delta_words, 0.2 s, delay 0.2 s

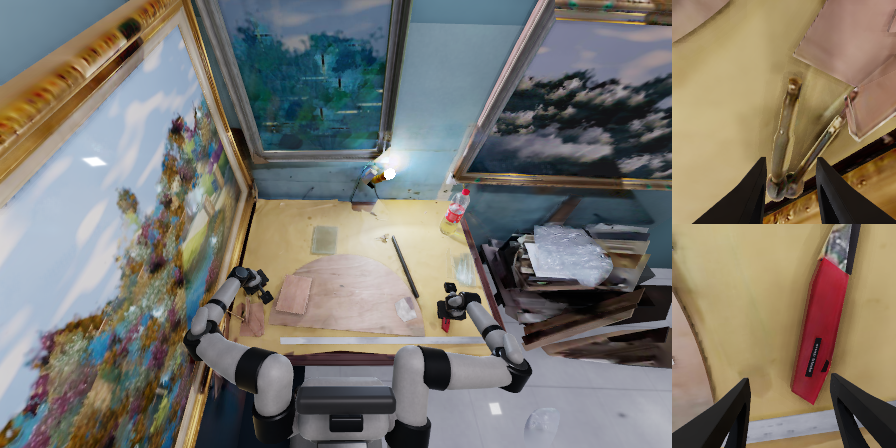R 483 1149 425, 3 98 18, 100 -1 -9, 50. L -338 1150 535, -17 98 12, -74 -5 -67, 30. Camera 1223, 1 79 62, 100 -2 0

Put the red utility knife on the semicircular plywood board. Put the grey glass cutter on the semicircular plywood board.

R right 18 down 9 away 5 tipaway 1 cw 7 close 1 L left 5 down 11 away 9 cw 3 open 1
